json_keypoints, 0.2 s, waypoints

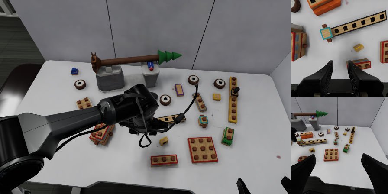R 118 -274 240, 90 13 -42, 13 -99 -2, 100. L 268 22 127, 10 -1 -100, 2 -100 1, 34. Camera 13 -10 697, 57 6 -82, 11 -99 0
{"right": {"points": [10.4, -288.7, 290.7, 110.2, -214.3, 240.8, 125.8, -333.1, 238.7]}, "left": {"points": [256.6, 23.6, 246.4, 268.8, -4.6, 127.4, 267.9, 49.0, 126.6]}}

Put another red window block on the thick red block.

{"left": {"points": [233.0, -13.0, 241.1, 249.2, -40.6, 122.5, 244.7, 11.6, 121.3]}}
